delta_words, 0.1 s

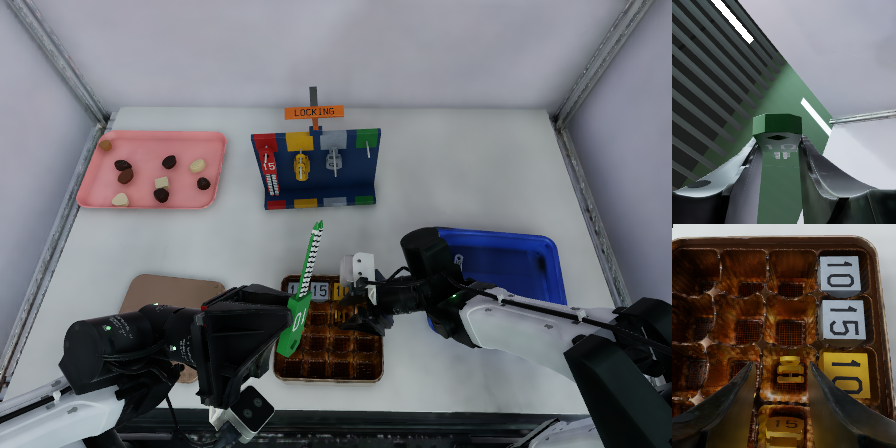R 11 668 204, -92 40 -2, -1 4 100, 33. L -43 358 103, 91 -35 -22, 41 68 61, 26. Camera 737, 0 87 49, 100 0 0

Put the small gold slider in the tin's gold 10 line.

R right 4 up 28 near 3 tipnear 2 cw 5 close 1 L right 0 close 26
